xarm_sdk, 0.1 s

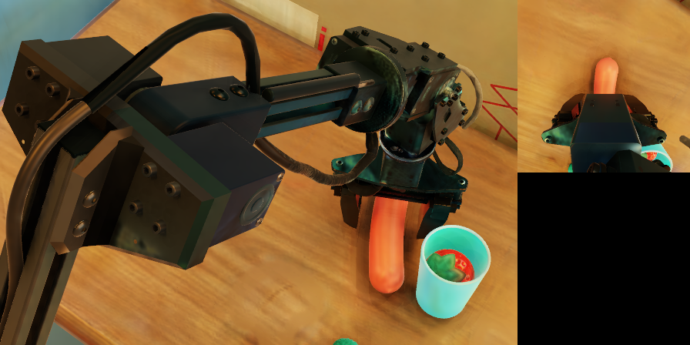R 375 -47 26, 0 0 -100, 43 -90 0, 46. Camera 25 -178 595, 46 34 -82, 59 -81 0
arm.set_servo_cartesian([374.6, -47.1, 26.4, -179.9, 0.1, 25.8])
arm.set_gripper_position(773)

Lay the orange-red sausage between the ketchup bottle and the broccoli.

arm.set_servo_cartesian([373.3, -50.2, 15.9, -179.8, 0.2, 25.8])
arm.set_gripper_position(22)
